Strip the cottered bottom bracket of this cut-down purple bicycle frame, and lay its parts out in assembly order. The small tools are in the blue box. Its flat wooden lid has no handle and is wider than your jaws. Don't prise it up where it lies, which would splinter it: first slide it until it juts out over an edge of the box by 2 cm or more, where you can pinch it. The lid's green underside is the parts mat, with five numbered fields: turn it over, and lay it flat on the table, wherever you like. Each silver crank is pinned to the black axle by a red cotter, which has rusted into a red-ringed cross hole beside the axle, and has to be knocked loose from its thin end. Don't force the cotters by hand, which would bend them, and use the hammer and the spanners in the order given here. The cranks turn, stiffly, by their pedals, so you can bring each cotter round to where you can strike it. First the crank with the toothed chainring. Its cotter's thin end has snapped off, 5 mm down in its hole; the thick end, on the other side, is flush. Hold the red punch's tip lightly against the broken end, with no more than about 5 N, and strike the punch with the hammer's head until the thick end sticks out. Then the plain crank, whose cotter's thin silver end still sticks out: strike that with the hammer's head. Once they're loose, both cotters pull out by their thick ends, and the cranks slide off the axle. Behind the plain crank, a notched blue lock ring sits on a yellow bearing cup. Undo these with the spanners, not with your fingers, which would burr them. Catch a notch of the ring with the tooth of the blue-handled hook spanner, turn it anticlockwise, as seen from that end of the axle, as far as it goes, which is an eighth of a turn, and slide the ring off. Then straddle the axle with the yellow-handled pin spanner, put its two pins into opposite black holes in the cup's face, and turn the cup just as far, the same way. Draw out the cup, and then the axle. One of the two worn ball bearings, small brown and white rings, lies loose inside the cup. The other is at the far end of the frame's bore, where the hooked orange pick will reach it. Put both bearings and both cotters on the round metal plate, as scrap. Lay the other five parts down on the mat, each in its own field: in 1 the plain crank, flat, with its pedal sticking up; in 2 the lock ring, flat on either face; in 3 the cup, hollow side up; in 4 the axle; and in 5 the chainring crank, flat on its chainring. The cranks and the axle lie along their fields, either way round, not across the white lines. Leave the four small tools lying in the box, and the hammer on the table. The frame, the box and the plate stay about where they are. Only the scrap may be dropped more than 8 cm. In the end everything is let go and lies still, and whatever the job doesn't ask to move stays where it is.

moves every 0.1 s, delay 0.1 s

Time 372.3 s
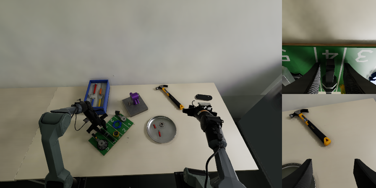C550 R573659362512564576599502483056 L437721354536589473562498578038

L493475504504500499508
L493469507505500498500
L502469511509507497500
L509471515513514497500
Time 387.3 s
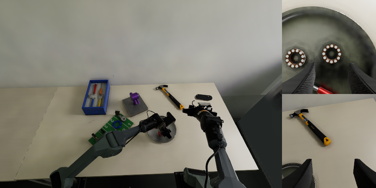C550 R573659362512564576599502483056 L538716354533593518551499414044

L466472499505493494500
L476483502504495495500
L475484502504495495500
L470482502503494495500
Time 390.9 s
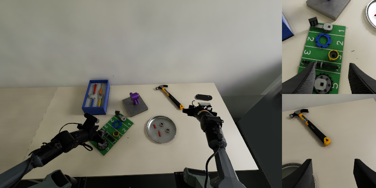C550 R573659362512564576599502483056 L446671335531576557586502450044

L479493496500496499500
L483495496
L486496496500498499500
L489497497
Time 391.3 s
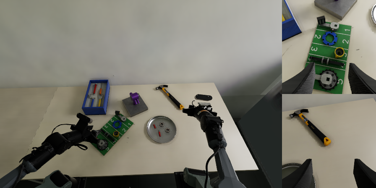C550 R573659362512564576599502483056 L440668333530575559588502453044

L490498497500498499500
L491498497
L491498497
L491497498500498499500
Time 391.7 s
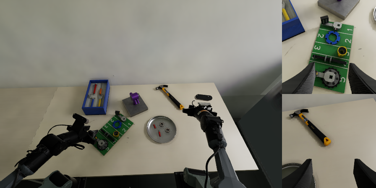C550 R573659362512564576599502483056 L437667333529575560589501454044

L494498498
L497499499
hold
hold
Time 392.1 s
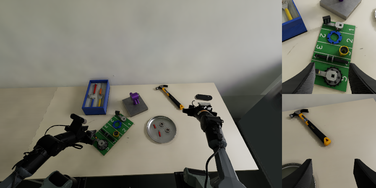C550 R573659362512564576599502483056 L435666332529574560589502455044

hold
hold
hold
hold
hold
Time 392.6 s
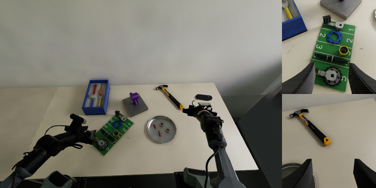C550 R573659362512564576599502483056 L435667332529574560590501455044

hold
hold
hold
hold
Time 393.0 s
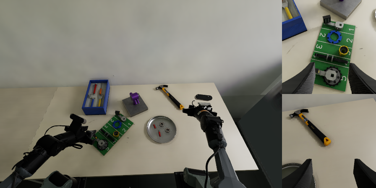C550 R573659362512564576599502483056 L435667332529574560590501455044

hold
hold
hold
hold
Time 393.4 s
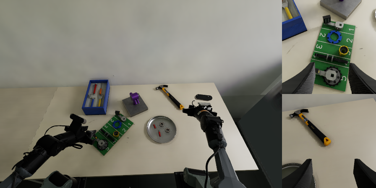C550 R573659362512564576599502483056 L435667332529574560590501455044

done
